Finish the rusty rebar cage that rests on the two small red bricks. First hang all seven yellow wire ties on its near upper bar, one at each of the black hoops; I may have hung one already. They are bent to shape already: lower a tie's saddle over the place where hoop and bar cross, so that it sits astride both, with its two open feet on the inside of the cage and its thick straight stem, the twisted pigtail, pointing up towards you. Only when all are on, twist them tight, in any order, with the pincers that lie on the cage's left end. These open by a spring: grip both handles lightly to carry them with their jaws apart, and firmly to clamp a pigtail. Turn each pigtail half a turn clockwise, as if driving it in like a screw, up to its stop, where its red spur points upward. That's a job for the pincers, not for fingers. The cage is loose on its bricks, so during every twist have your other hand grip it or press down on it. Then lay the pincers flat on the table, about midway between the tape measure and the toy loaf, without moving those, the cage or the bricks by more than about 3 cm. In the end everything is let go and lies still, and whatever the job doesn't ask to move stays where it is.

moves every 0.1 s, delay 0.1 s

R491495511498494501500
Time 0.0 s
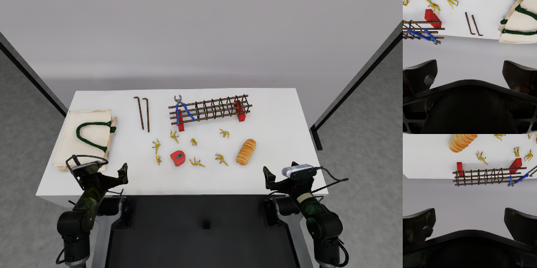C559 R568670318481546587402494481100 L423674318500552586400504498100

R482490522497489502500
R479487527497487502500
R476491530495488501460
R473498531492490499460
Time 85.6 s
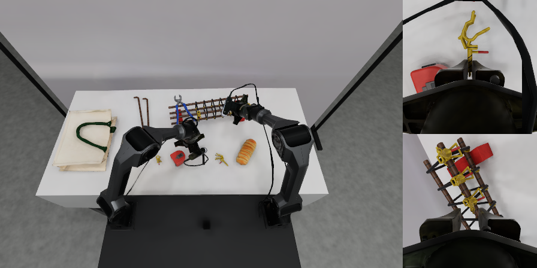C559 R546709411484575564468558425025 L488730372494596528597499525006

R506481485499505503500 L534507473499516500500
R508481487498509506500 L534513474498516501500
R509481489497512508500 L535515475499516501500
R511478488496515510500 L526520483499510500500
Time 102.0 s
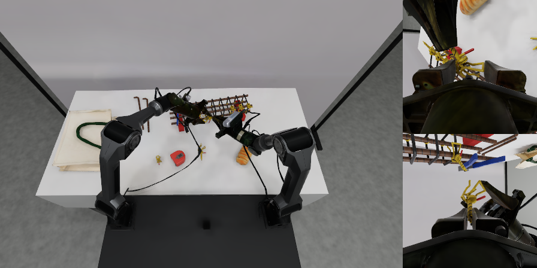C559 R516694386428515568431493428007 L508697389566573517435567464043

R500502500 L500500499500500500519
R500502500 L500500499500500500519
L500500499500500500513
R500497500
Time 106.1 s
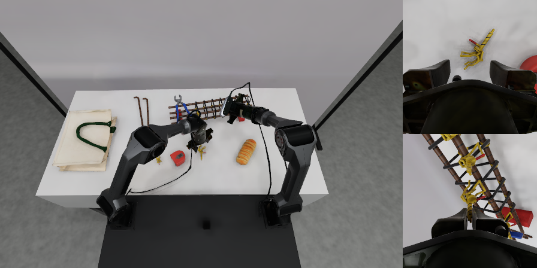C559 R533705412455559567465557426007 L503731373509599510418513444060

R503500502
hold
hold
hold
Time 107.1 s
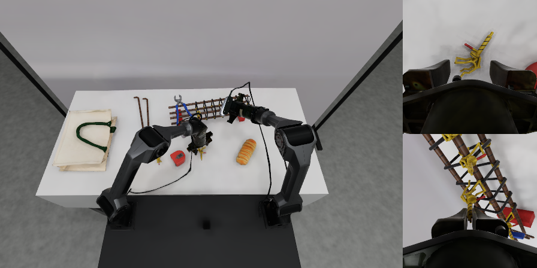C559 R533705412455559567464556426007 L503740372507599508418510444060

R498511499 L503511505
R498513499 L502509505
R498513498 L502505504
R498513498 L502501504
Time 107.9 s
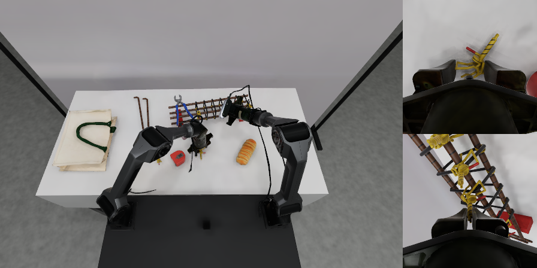C559 R533711413455559566464556425007 L504743373508599509418511444042

R498508498 L500494501501500499494
R498507498 L499488500501500499494
R498506498 L497474498500500500504
R498506498 L496461496
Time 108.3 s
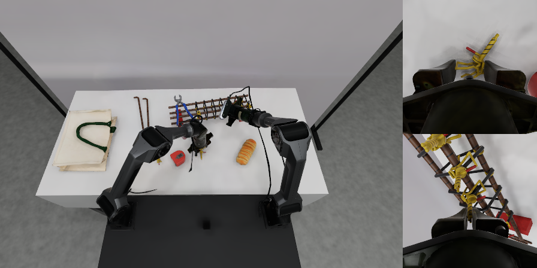C559 R533712413454559567464557426007 L504741374509599511418514444042

R498506498 L495465496
R498506498500499501519 L481474493495496500500
R498506498500499501519 L469481492492492499500
R498505498499499501511 L466487491491491499500
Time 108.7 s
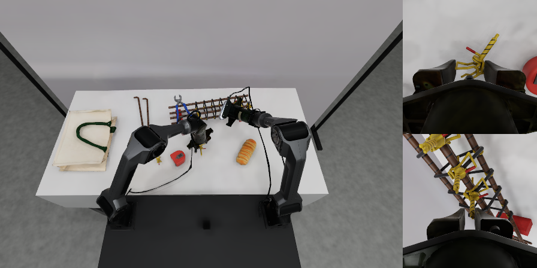C559 R533714413454559567465557426024 L501731373510599510420514442042

R498502497 L463486490489488497500
R499500498 L462482488488487495500
R504494490 L466478486487486493500
R510487483 L471475485487486491500
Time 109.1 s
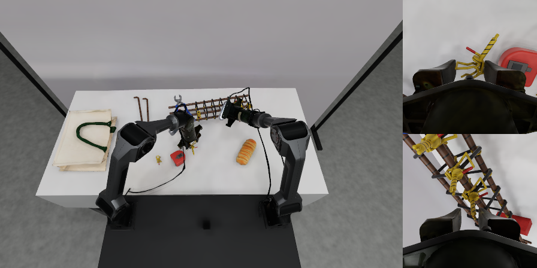C559 R532714412453559566464555425024 L489726372514599502430511429042

R515481478 L484473484487488488500
R518474479 L494471482487489486500
R506480473505498500500 L509471482489494485500
R494488466507494500500 L520473482491497485500
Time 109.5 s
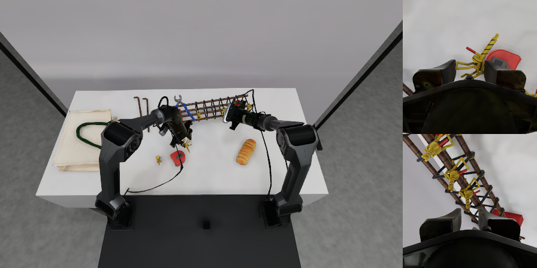C559 R537709404453559565465555424024 L485717370528596495443512419042

R485494464509492499500 L525475483492500486500
R485495463511493498500 L518482487494500490500
R486494461513493496500 L510488491496501494500
R490494462514495495500 L505491495498501497500
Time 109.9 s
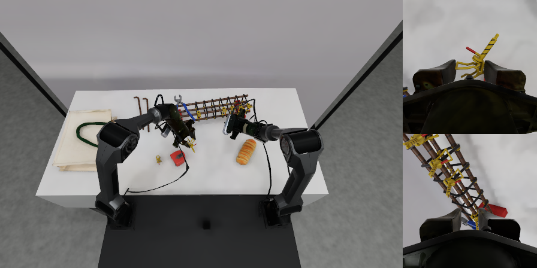C559 R533710391448555565473562426024 L491713367538592490445513417042

R490494462515494493500 L503493496
R490494462517494491500 L503493496
R493493472514495492500 L503493497
R491494474514495490500 L503494497
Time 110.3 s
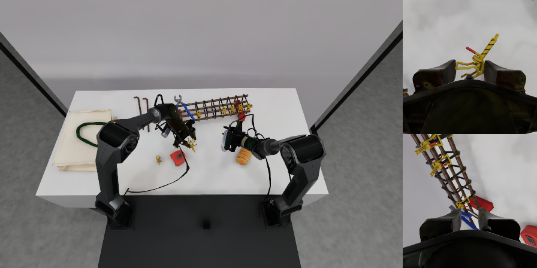C559 R530711377447550569485574434024 L491712366538592489445513417042

R488494472515494489500 L502496498
R484495469516491487500 L501498499
R482495470516490486500
R479495474516489486500
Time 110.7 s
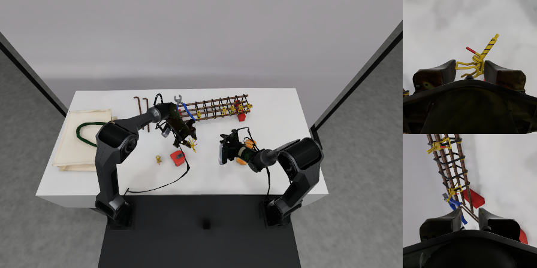C559 R525710368447547570502584446024 L491711366539591488445513418042

R476495475516489487500
R474495476516488488500
R472497477515488488500
R471500479514489488500
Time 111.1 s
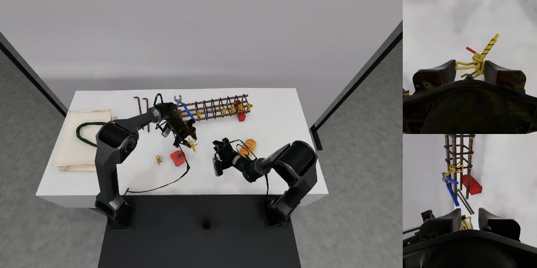C559 R516708359442542570521591463024 L491711366539591488445513418042

R473501481513490489500
R477500486511492492500
R479498491509494495500
R481498494507495496500
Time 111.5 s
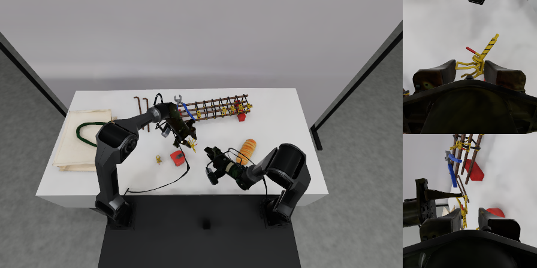C559 R508709353438540568534591477024 L491711366539591488445513418042

R484498495506496497500
R486498496505497498500
R488498497505498498500
R489498498504498499500
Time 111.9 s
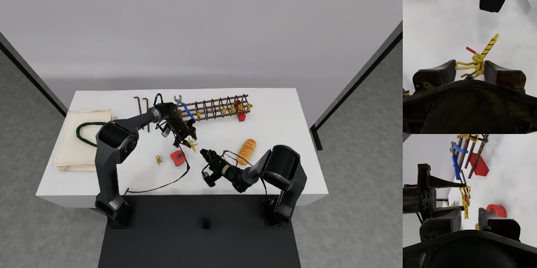C559 R504709351437538568538591484024 L491711366539591488445513418042

R490499498504498499500
R490499497503498499500
R491498498503498499500
R493498499
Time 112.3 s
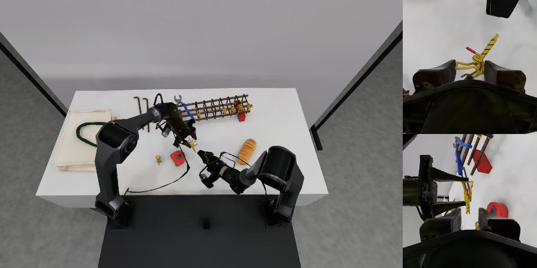C559 R501709350436537567540591488024 L491711366539591488445513418042

R496499500
R497499501
R498498501
R498498501
R498498501
R498499501
